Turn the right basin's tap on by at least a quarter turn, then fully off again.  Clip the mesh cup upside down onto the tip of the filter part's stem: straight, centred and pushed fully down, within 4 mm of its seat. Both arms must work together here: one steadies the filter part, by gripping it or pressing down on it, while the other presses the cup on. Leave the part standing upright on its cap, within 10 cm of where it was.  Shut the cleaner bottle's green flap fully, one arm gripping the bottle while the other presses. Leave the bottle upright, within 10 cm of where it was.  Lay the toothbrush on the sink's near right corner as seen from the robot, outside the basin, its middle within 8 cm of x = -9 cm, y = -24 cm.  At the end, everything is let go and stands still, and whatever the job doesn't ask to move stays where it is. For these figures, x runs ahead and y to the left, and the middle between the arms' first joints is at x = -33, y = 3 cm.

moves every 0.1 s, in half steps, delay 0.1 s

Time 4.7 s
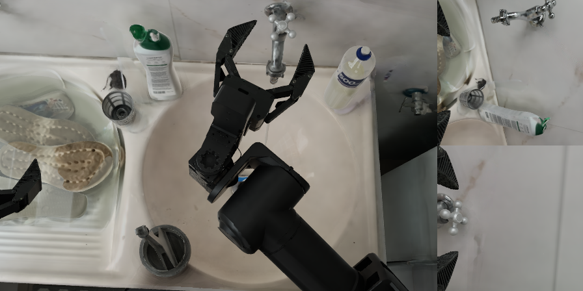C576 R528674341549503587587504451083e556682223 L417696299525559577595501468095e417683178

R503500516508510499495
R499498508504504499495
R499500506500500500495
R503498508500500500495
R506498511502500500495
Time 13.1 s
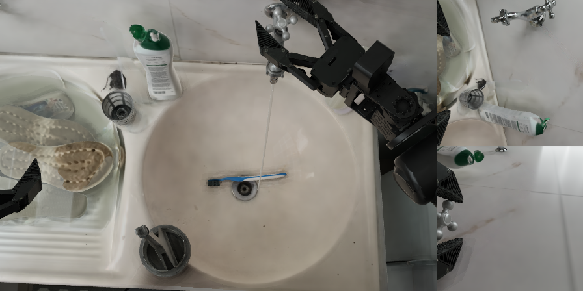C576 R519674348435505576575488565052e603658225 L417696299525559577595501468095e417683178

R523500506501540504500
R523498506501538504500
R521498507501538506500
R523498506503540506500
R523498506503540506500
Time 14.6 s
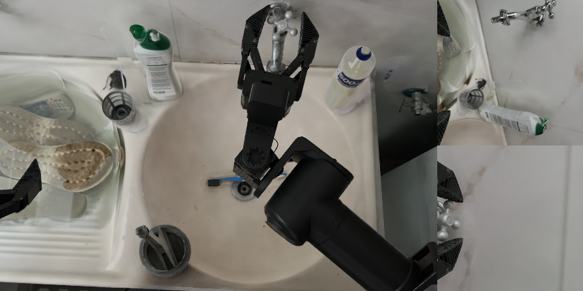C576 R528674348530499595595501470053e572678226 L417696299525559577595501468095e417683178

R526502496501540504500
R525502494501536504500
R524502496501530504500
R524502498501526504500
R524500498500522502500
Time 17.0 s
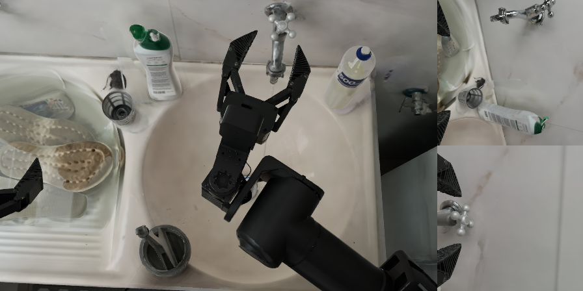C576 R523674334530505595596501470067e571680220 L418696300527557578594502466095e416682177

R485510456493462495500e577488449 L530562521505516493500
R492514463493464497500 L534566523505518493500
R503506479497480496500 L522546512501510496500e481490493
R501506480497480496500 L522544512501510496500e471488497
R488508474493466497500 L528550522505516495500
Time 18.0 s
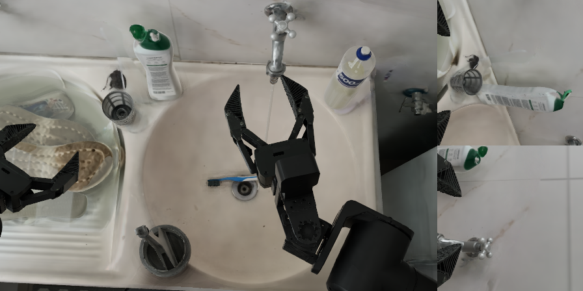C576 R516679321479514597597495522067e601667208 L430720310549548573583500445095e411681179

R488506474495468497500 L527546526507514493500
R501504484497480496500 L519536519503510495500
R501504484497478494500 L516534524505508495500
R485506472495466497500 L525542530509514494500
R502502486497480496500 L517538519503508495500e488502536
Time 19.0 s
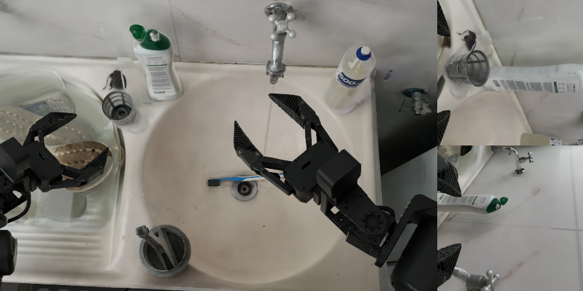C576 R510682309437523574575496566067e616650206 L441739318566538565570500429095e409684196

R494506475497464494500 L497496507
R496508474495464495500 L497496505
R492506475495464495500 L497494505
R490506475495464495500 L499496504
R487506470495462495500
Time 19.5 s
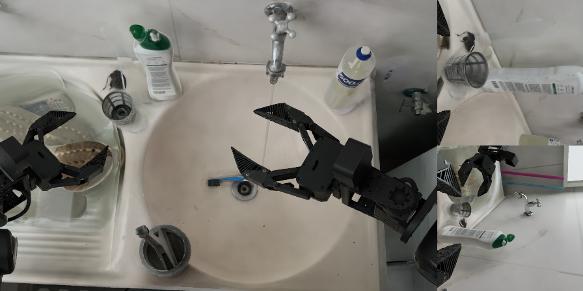C576 R506685300416530546547498588067e618645208 L441738319565538566571500429095e409684196

R484506466497462496500
R480506463497464496500
R475506460497464496500
R472504456497462496500
R472504454497462496500
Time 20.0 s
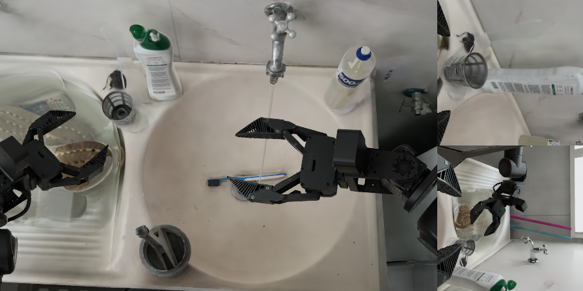C576 R501687288407534512514501599067e615647214 L441738319565537566571500429095e409684196

R469504450499462496500
R464504445499462496500
R467502449498464498500
R471500458498470498500
R476502467500476498500
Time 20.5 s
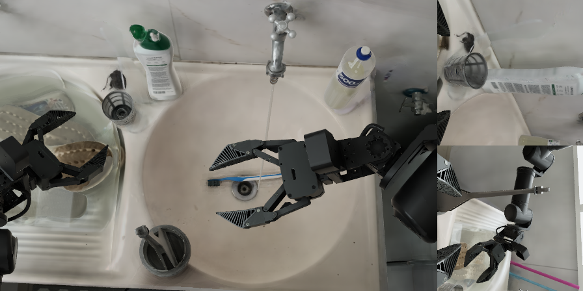C576 R494688274409536481481504598067e610651222 L441738319565538566571500429095e409684196

R485500480502486500500 Le490496502
R489500486500490500500 Le490496502
R489502482500488498500
R487502482500488498500
R489500486500490500500
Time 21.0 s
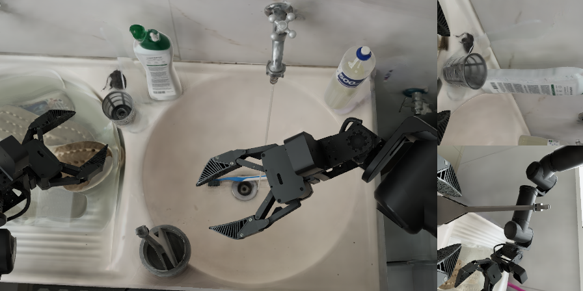C576 R490688269412537470469504595067e607652226 L441738319565537566571500429095e408683196

R494502489500492500500
R494502489500492500500
R492502491500492500500
R492500491500494500500
R494500489500494498500
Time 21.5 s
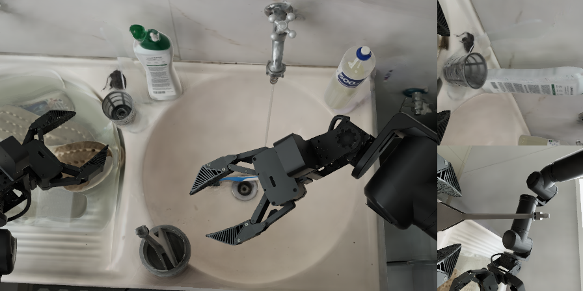C576 R489689266414537465464505593067e605653228 L441738319565537566571500429095e408683196

R497500492
R495500497
hold
hold
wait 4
R482508491500498500480 L509512517
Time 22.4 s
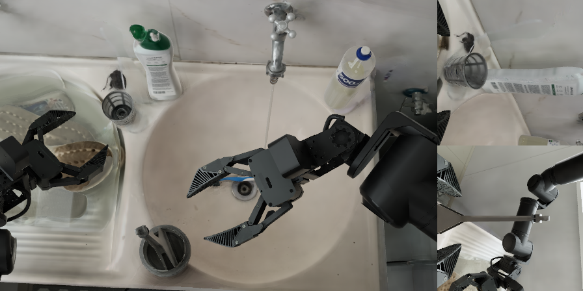C576 R488689265415538463462505592067e603654229 L441738319565537566571500429095e408683198

R464516482500496500480 L520524533498500498500
R451518476500496502484 L536522545
R449518476500498502493 L542518546
R449520474 L539514538
R451520474 L530510532
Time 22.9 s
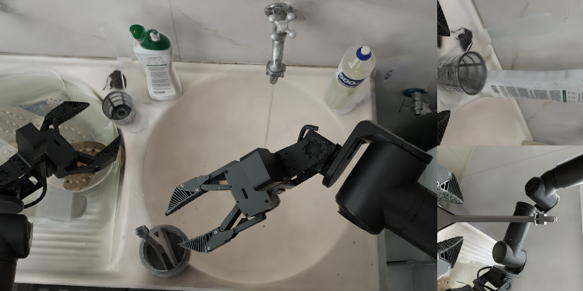C576 R478694260416538462460504592048e599658231 L448745327566538565571499429095e412685205

R460516478 L523506527
R469512483 L522504523
R474510488 L514500514
R478510488 L507498507e489496510
R487506492500500500460 L503498504500500500460e487494506
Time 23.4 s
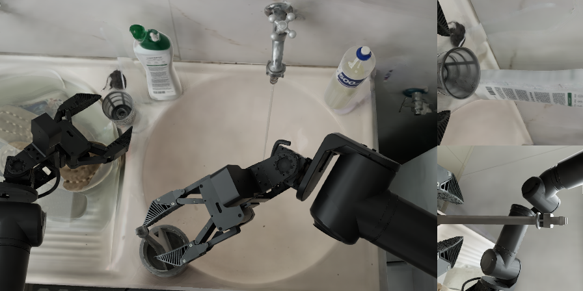C576 R470697256416537461460504591048e595662232 L451746331565537566571498430095e414685210

R495502497498500500460 L500500502500502502460
R498500500500500500461 L503496504500502500460
R500500502500500500480 L501496504500500500460
R500500502500500500488 L499498504500500500460
R500500502500502500488 L500498502500500500460
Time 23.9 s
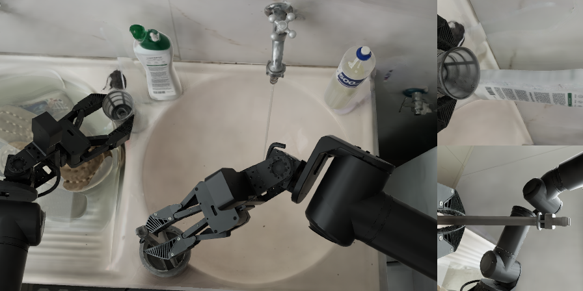C576 R469697256416537461459505591013e594662232 L451746331566538565571499429058e413685211

R500500500500502500488 L500498500500500500460
hold
L495478493
L490460489
L491466493
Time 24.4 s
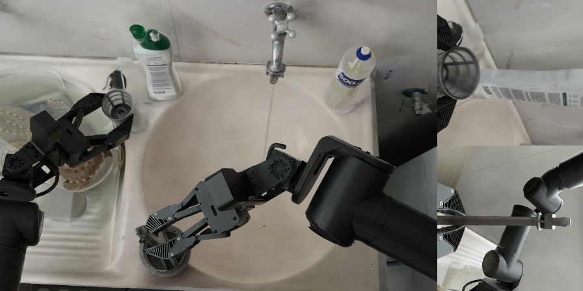C576 R469697256416537461460504592013e594662232 L451742331566538565571499429058e412684209

L492474491
L494474491
L493470493
L495476493
L495482493
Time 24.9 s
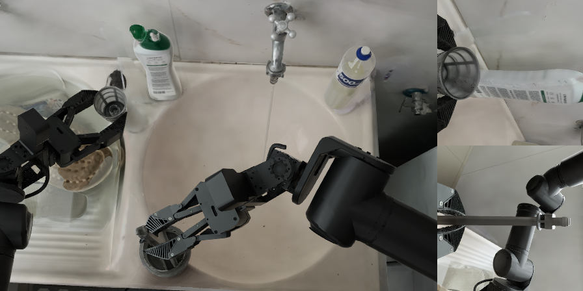C576 R469697256416537462460504592013e594662232 L449735329566538565571499429058e409684205

L495486495
L495488497
L495490497
L495490497
L497490496
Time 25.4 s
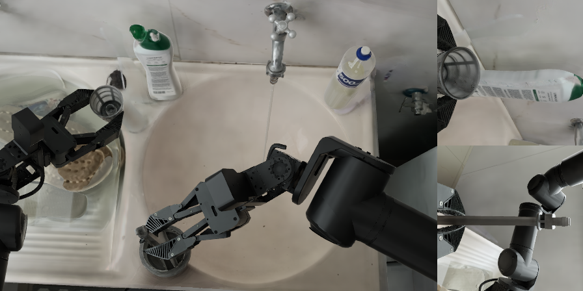C576 R469697256416537462460505592013e594662232 L449732329566538565571499429058e407683203

L497492496
L497496496
hold
hold
hold
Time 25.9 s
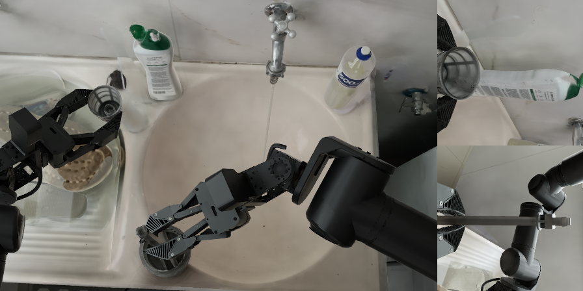C576 R469697256416537462460505592013e594662232 L448731328566538565571499429058e406683201

L495476495507500505490
L492452489515500508490
L491442485525500514490
L493444483532500521490
L497444480534502521490
L498444478534502521490
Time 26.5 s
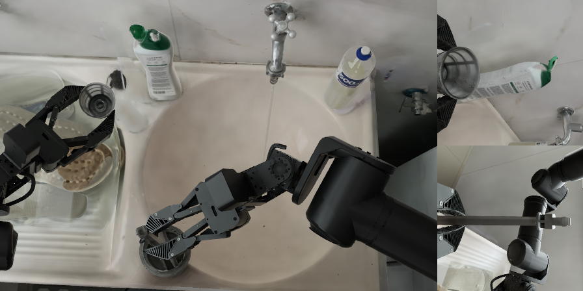C576 R469697256416537462460505592013e594662232 L447717325561530573569525432058e404681193

L500446478534502521490
L504446475534502521490
L502446475534500521490
L504446475534500519490
L506446475532502519490
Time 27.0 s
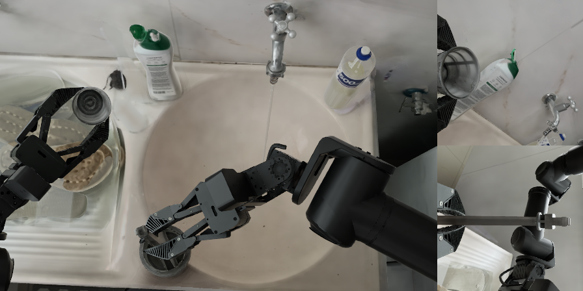C576 R469697256416537462460505592013e594662232 L447702320557517581561558445058e403678184

L508448474532502521490
L510446474534500521490
L510448472534500519490
L511448470534502519490
L511448470534502521490
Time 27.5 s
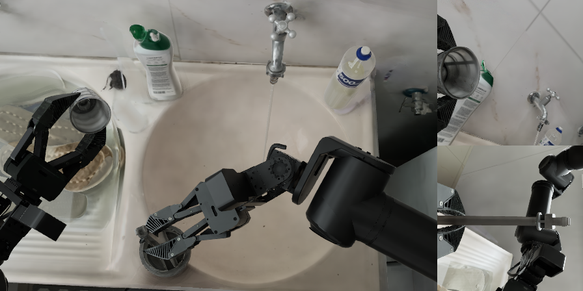C576 R469697256416537462460505592013e594662232 L449688314556502583547582466058e402676177

L512448472534500521490
L511448470534500519490
L513448469534500519490
L515450469534500519490
L517448467534502519490
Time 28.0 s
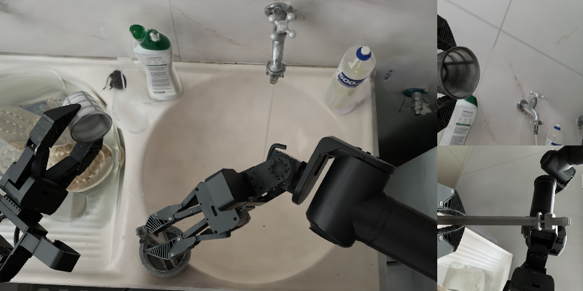C576 R469697256416537462460505592013e594662232 L453674306557487581529595495058e403675172

L515450467534502521490
L515450467534500521490
L516452465534500519490
L518452463534502519490
L518454464534500521490
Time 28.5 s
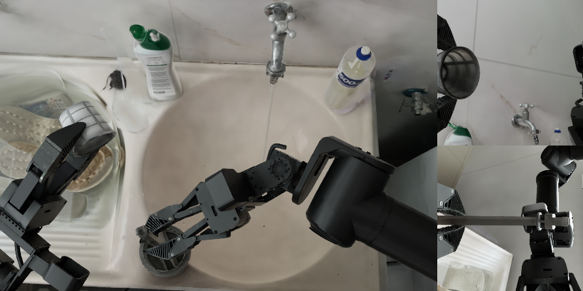C576 R469697256416537462460505592013e594662232 L457662297562474574511596525058e405674168

L520454464536500520490
L522454462534500519490e497488482
L520458460534500519490e491484483
L525460457534502521490
L524462460534502521490
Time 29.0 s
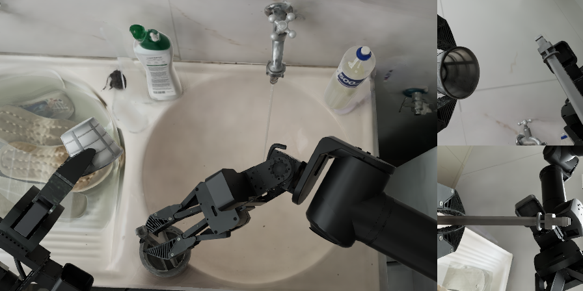C576 R469697256416537462460505592013e594662232 L463651288568464563494584554058e406672163

L523460458534500519490
L523464458534500519490
L525466455534500519490e493482481
L527470455534500519490e489480482
L534476448532502521490
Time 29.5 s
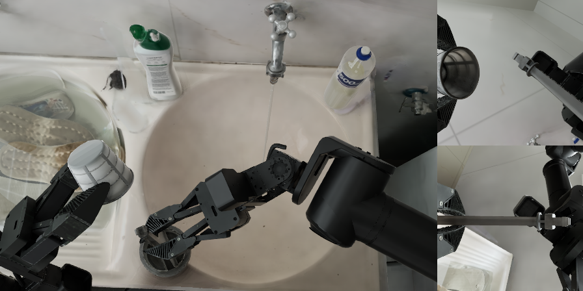C576 R469697256416537462460505592013e594662232 L469642276576459551480560578058e407669159

L531482452534502521490
L527488455534502519490
L524500462533502517490e494490491
L522508464534500519490e489490494
L519522470532502519490
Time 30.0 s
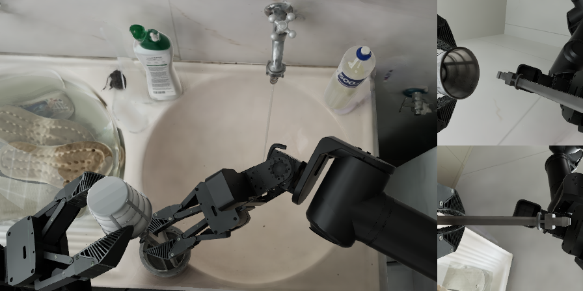C576 R469697256416537462460505592013e594662232 L476640265584460537472527592058e407667157

L515526479532502519490
L509528490525500514490
L505524495518500509490e494506511
L502516500509500505490e485500509
L502516498
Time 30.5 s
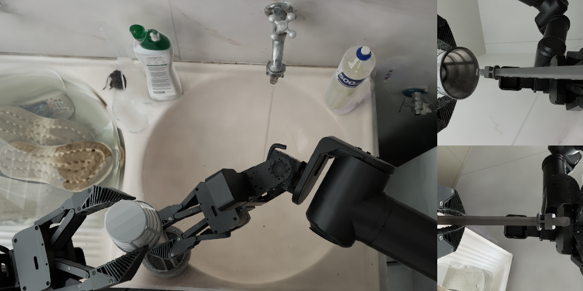C576 R469697256416537462460505592013e594662232 L478646262589464529471505596058e407668158

L502516498
L502516500
L502512500
L502510500e492498503
L500510500e490496504
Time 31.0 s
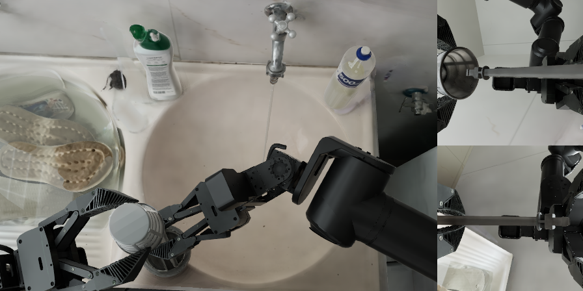C576 R469697256416537462460505592013e594662232 L478649262589464529471505596058e407668158

L502514500
L502512500
L502508500
hold
hold
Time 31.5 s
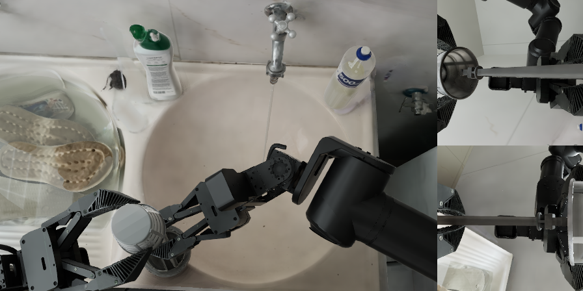C576 R469697256416537462460505592013e594662232 L478651262589465529471505596058e406668159

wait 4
L498514498
L497528494502500502490
L497536496
L498532498500500502490
L498528500e490498504
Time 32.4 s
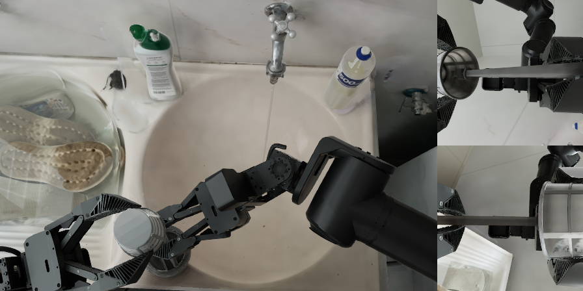C576 R469697256416537462460505592013e594662232 L478658261589465528471503596058e407669159

L500522500e489498506
L502522498
L502518498
L500516500
L500516500
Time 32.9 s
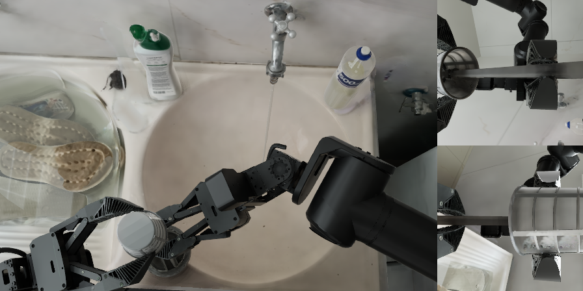C576 R469697256416537462460505592013e594662232 L478662260589465528471503596058e407669160

L500520500
L500526500e492498503
L500530500e488496504
L502536500495500505490
L502538500493500505490
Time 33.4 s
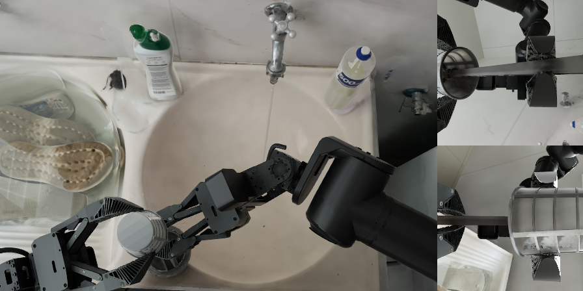C576 R469697256416537462460505592013e594662232 L478662260588462527471500596058e407670161

L502542500491500506490
L502546500491502506490
L502550500491502506490
L502550500489502508490
L502548500487502508490e489494498
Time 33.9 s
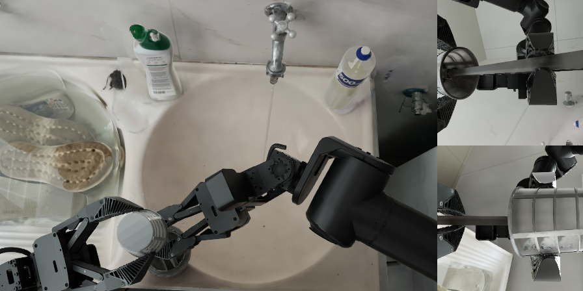C576 R469697256416537462460505592013e594662232 L478662260588461527470499596058e408671161

L502548498487502508490
L502548498487500508490
L502548498487500508490
L502548498487502508490
L502548498487502508490
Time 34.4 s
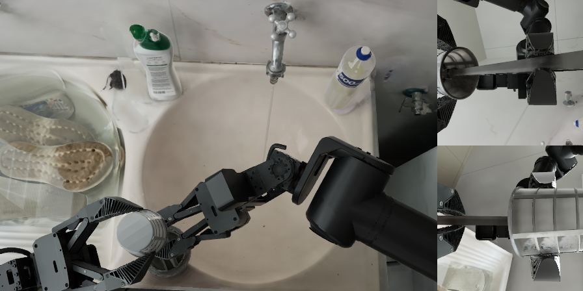C576 R469697256416537462460505592013e594662232 L478662260588461527470499595058e407670161

L502548498487502508490
L502534500487502508490
L502522500487502508490
L500508500489502508490
L500496500493502505490
L502492500
L502488502
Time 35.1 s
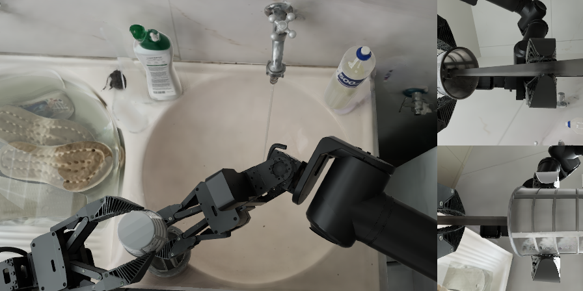C576 R469697256416537462460505592013e594662232 L478661261590465528471503596058e404669161

L502494502
hold
L502506500
L502512500
L500516500
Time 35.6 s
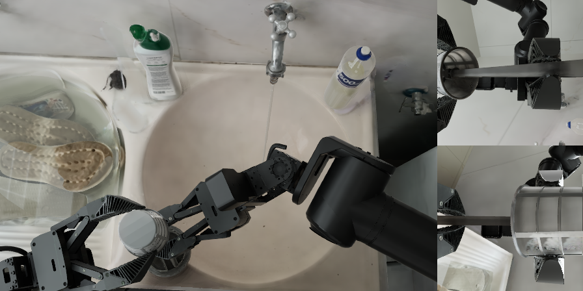C576 R469697256416537462460505592013e594662232 L479662261590466528471503596058e404669161

L500516500
L500516500
L502518500
L502520500
L502524500
